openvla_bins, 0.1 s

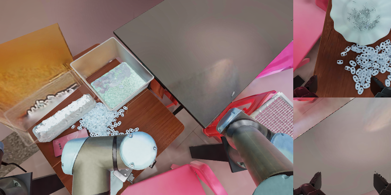R 486 -246 474, -14 -15 98, -99 11 -13, 88. L -40 211 613, -8 34 94, -82 -56 13, 88. Camera 793, 8 -33 -94

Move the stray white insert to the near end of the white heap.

done
